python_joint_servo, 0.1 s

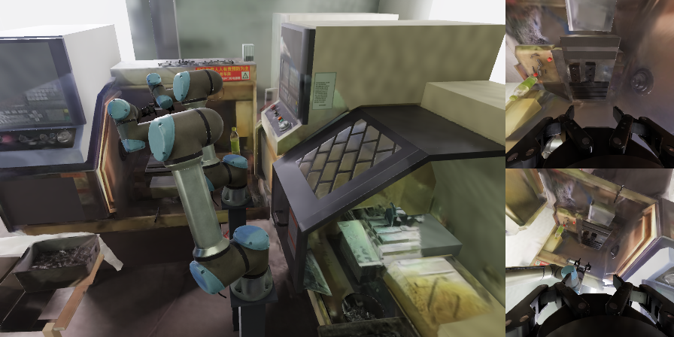R joints 214 -67 85 -170 -122 -4, -428 375 761, 2 91 -40, -94 -12 -31, 88. L joints 209 -73 93 -142 -107 25, -393 880 615, 0 58 -81, -100 0 1, 83. Camera -108 -1063 1223, 13 88 -47, 99 -14 0
right.servo_j([3.733, -1.177, 1.481, -2.962, -2.128, -0.070])
right.gripper.move(0.088)
left.servo_j([3.645, -1.270, 1.615, -2.485, -1.862, 0.435])
left.gripper.move(0.083)

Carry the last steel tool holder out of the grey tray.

right.servo_j([3.731, -1.439, 1.636, -2.705, -2.120, -0.093])
left.gripper.move(0.084)
